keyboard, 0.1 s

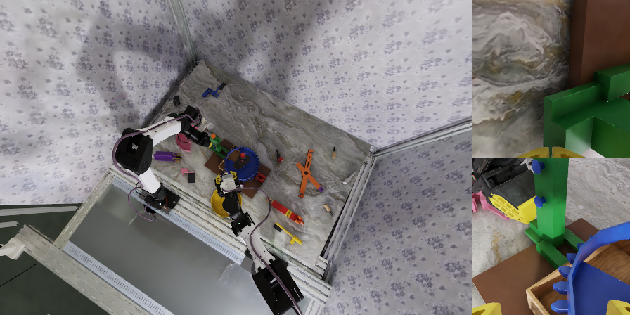R -49 821 106, -27 33 90, 96 0 29, 49. L -140 909 279, 61 75 -26, 64 -66 -38, 0. Camera 942, 0 97 23, 100 0 0

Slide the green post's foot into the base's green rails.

L> d1 w1
